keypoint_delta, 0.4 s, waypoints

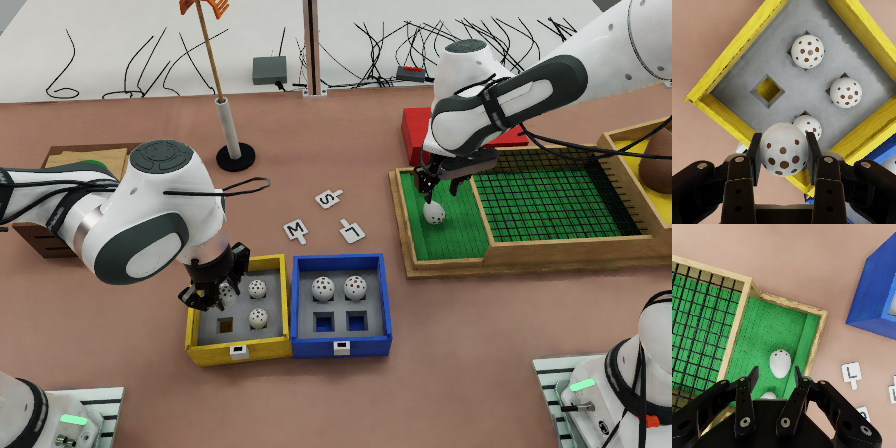R 237 754 648, 5 99 -11, -95 1 -32, 62. L -201 702 363, 2 100 -1, 63 0 78, 37. Camera 869, 0 80 60, 100 0 0

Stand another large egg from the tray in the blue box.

R496509503502501505495500498 L477496490491500501498500507
